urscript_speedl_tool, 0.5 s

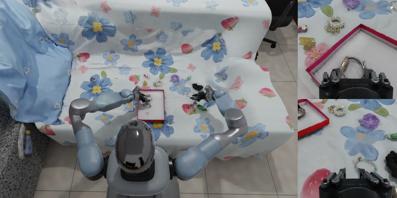R 351 1309 754, -47 78 41, 65 0 76, 29. L -15 1338 761, 48 79 39, 65 -1 -76, 60. Camera 1365, 0 87 49, 100 0 0

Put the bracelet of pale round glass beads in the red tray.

speedl(in_tool([0.000, 0.000, 0.000, 0.00, 0.00, 0.00]), a=5) # right
rq_move(180) # right
speedl(in_tool([0.004, -0.003, -0.002, 0.00, 0.00, 0.01]), a=5) # left
rq_move(73) # left
